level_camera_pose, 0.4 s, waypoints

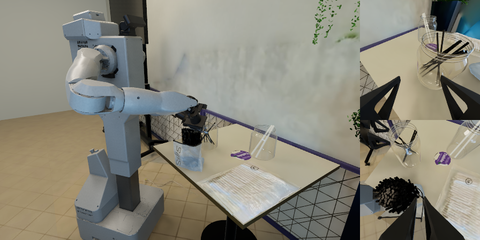R 106 443 1066, 31 79 52, 85 1 -53, 15. L 113 541 1413, 86 39 -32, -35 0 -94, 89. Camera 675, 0 34 94, 100 0 0
R526611517531579552585501447015 L528635603586539468465500406089

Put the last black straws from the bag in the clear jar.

R525613511532581550585500447016
